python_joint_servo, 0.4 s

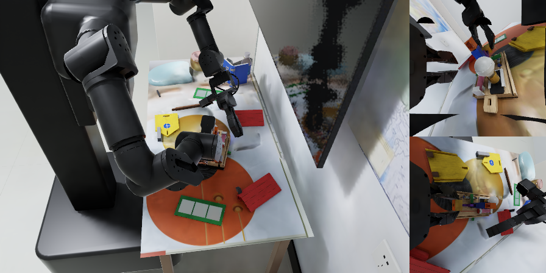R joints -33 -54 80 -113 -34 34 9, 297 -71 60, 15 51 -85, 96 -28 0, 36. L joints -73 40 -124 -86 -69 4 16, 420 15 109, 25 -83 -51, 53 55 -65, 22. Camera 194 -895 1032, 7 70 -71, 100 -9 0
right.servo_j([-0.568, -0.941, 1.398, -1.970, -0.598, 0.592, 0.151])
right.gripper.move(0.036)
left.servo_j([-1.269, 0.696, -2.168, -1.503, -1.210, 0.062, 0.274])
left.gripper.move(0.022)

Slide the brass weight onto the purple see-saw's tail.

right.servo_j([-0.571, -0.928, 1.399, -1.961, -0.597, 0.599, 0.149])
right.gripper.move(0.000)
